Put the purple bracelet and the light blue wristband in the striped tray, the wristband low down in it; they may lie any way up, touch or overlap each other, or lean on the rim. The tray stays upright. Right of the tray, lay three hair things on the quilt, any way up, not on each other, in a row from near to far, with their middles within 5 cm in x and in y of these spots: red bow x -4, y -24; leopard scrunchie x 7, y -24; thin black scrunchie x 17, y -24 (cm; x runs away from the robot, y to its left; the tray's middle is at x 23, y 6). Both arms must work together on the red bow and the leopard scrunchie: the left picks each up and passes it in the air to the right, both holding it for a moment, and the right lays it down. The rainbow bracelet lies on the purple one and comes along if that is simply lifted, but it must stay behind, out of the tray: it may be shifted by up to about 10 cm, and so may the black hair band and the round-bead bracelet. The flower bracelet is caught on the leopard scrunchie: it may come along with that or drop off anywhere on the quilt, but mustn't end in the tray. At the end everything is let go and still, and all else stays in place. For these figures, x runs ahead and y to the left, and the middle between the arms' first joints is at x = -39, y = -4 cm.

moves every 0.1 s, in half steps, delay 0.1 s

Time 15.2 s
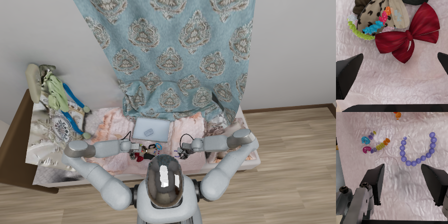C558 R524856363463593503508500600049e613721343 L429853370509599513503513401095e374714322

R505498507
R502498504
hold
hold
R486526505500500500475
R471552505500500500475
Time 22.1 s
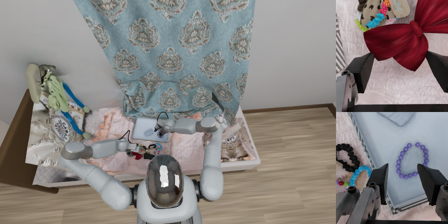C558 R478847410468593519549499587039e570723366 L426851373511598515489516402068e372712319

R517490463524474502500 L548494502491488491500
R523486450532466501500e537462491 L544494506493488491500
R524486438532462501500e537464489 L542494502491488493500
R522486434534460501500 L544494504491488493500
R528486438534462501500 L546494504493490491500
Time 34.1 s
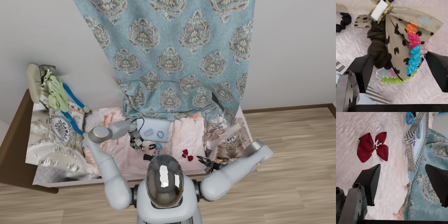C558 R559842355424542550465409523060e626720327 L432853382503597476423487437065e397715345

L505502490
hold
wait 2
R484498504500496500500 L512498497500498498500
R469496509500494502500 L526496498498494496500
R434488522503490506500 L553494497497488492500
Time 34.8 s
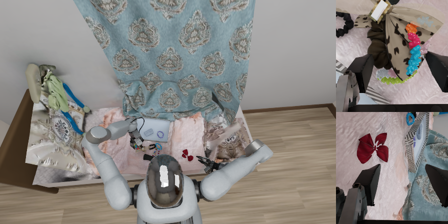C558 R557842355424542549464409523060e625721328 L434850381505597475424488437065e395714343

R411486530505488509500e481514526 L568492500497484490500
R396484535505486511500e477516532 L576490499497484490500
R396482535503486510500 L579490497497484490500
R394482534503486508500 L581490495497482490500e500522500
R397484533505486509500 L579490495497482490500e496526500
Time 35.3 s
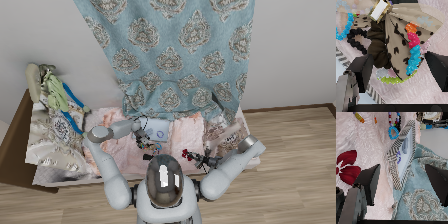C558 R534838363416535541469406516060e619724336 L451848381517595475433492426065e397716345

R397484533505484511500 L579490493497482488500
R400488535503486510500 L579490495497484488500
R410488534503488508500e467524527 L575490497497484488500
R421490529503488506500e472522520 L571490496497486490500
R446492521504492504500 L548494498499490494500
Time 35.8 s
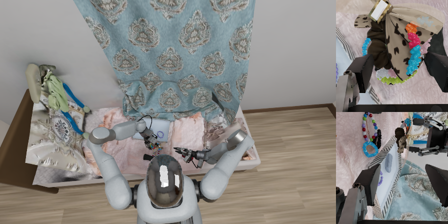C558 R511835370409527532475404510060e609728346 L468845380529593476444496417065e397721345

R464496515504496502500 L534496499498494496500
R487502505 L514498499e498512498
R496504502 L506500501e496510498
R502504502
hold
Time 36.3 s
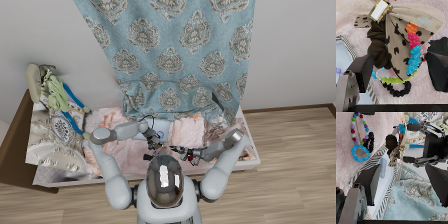C558 R503833373407524529476403506060e605730349 L476844380533591476449496414065e398723345

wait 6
R482506502
R465512507
R437520512
R420526517
R422520517
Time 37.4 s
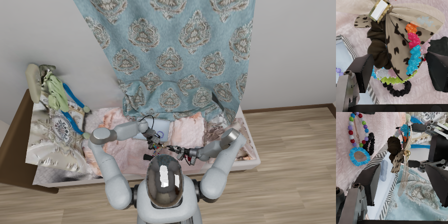C558 R494837375408525529476403507060e600734351 L476844380533591476449496414065e398723345

R436516518e469534509
R461512514e484524503
R475506508
R489504505500498500460
R496502504500498500460
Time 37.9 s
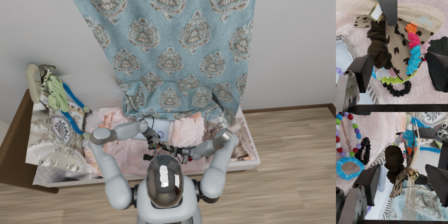C558 R482840378407524529476403507055e593740354 L476844380533591476449496414065e398723345

R500500502500500500460
R500498500500500502469
R498492500502500502477
R496492500502500502479
R496492500500500502479
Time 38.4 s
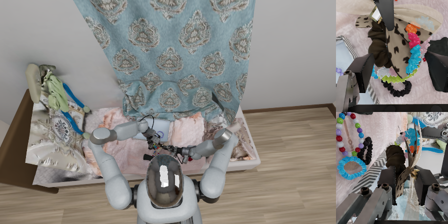C558 R483841379408525529476403507022e593741354 L476844380533591476449496414065e398723345

R496492500500500502479
R496494500
R496494500
R496494500
R496494500
R496494500
R498496500
R498496500
R498496500
R498496500
R498496500
R498496500
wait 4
L498504500500500500529
L498504500500500500529
R506518501 L502500500500500500521
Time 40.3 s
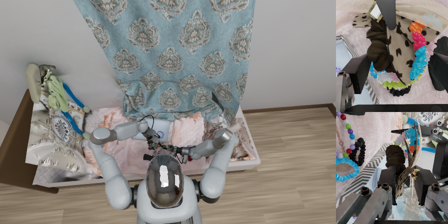C558 R481837379407521529480402506022e593740354 L475845380533591476449496414080e398723345

R518530500499502492490 L504496502500500500507
R514522499 L504496502
R508514501 L504498500
R506508501
R504504502
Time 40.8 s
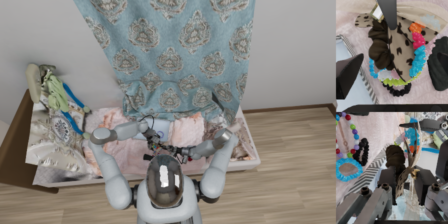C558 R482840378407524529477403506022e593740354 L475845380533591476449496414094e398723346

hold
hold
R513498495 L493482505
R525494492 L487464509
R546498500498502498490 L475456514502490498500
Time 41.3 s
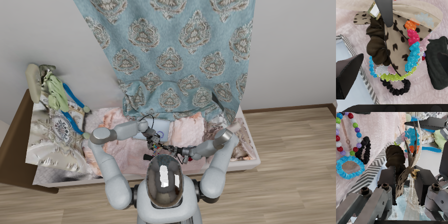C558 R484840378408524529477403507022e594740354 L475842380533591476449496414094e397722345

R559502513498504496490 L469458509502482498500
R581512532497508494490 L466492501500466496489
R594520543497512492490 L474522494501454494489
R603524554497514490490e549490466 L469542483498450496483
R604524552497514490490e547494464 L474540481500452496489e443542443
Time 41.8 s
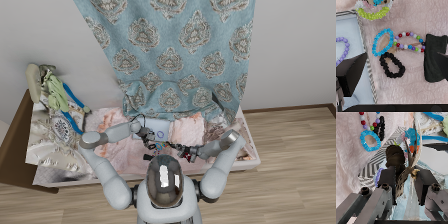C558 R503844384411530535472405512022e602736349 L467839384540591488476498403084e386721336

R603522554497514492490 L473538483500452496485e445546439
R602524550497514492490 L474536481501452494490
R602526552497514490490 L475536484501452494486
R602528550497514490490 L473538485500450496490
R567544534499508494490e507526485 L477534484498456496485
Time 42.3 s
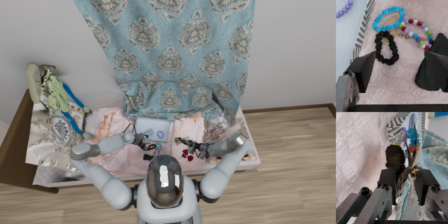C558 R529850396419539544466408519022e610735343 L458849382544589510522500402064e374730322

R535560517e491552491 L479530484498460496489
R508554505 L485522491500472498493
R501538506 L491514489500484498500
R502520504500500498521 L498504496500492498500
R504514496498500496521 L500502496
